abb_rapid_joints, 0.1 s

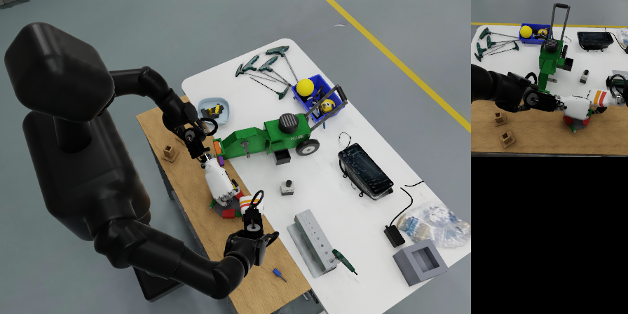R joints 45 -28 4 62 -124 -11 22, 354 -156 15, -32 20 -93, 54 84 0, 9, tips -40 133 182, -45 167 202, -47 126 145, -65 132 133, -87 137 128. L joints -69 -7 37 -52 142 37 7, 331 -88 57, 18 -23 -96, -37 -92 15, 24, tips 36 108 196, 39 168 208, 41 119 149, 61 124 139, 84 127 136. Camera 92 -569 1270, 24 44 -86, 87 -49 0
T_ROB_R: MoveAbsJ [44.5,-28.2,4.5,62.5,-123.7,-10.9,21.7], vmax, fine, tool0;
T_ROB_R: g_MoveTo 9.1;
T_ROB_R: Set_thumb [-40.0,132.7,182.3];
T_ROB_R: Set_index [-44.6,167.0,201.8];
T_ROB_R: Set_middle [-46.5,125.7,144.9];
T_ROB_R: Set_ring [-65.0,131.6,132.8];
T_ROB_R: Set_little [-87.4,136.8,128.4];
T_ROB_L: MoveAbsJ [-68.9,-7.2,37.4,-52.3,141.6,36.6,6.8], vmax, fine, tool0;
T_ROB_L: g_MoveTo 24.3;
T_ROB_L: Set_thumb [36.1,108.0,196.3];
T_ROB_L: Set_index [38.7,168.0,208.1];
T_ROB_L: Set_middle [41.2,119.0,149.1];
T_ROB_L: Set_ring [61.3,123.9,139.3];
T_ROB_L: Set_little [84.2,126.7,136.2];

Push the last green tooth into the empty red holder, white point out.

T_ROB_R: MoveAbsJ [43.9,-28.6,4.2,64.4,-124.0,-10.5,20.5], vmax, fine, tool0;
T_ROB_R: g_MoveTo 0.0;
T_ROB_R: Set_thumb [-40.0,132.4,182.5];
T_ROB_R: Set_index [-44.6,167.2,201.8];
T_ROB_L: MoveAbsJ [-68.9,-7.2,37.4,-52.4,141.6,36.5,7.0], vmax, fine, tool0;
T_ROB_L: g_MoveTo 0.0;
T_ROB_L: Set_index [38.7,167.5,208.0];
T_ROB_L: Set_ring [61.3,123.9,139.2];
